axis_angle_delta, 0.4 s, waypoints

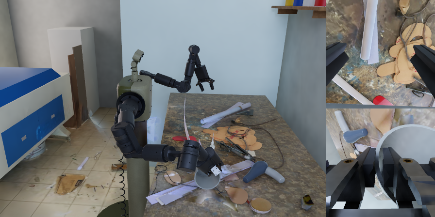R 510 -604 189, 38 62 -69, -76 -22 -62, 8. L 553 409 263, 38 0 -92, 76 -57 31, 78. Base. Camera 337 -1722 887, -6 94 -34, 100 6 0

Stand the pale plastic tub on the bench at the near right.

right position: 0.0 6.5 -0.2; rotation: -0.29 -0.51 0.81 25.5; gripper: 0.2
left position: 0.0 0.0 0.0
base: 0.0 0.0 -0.1
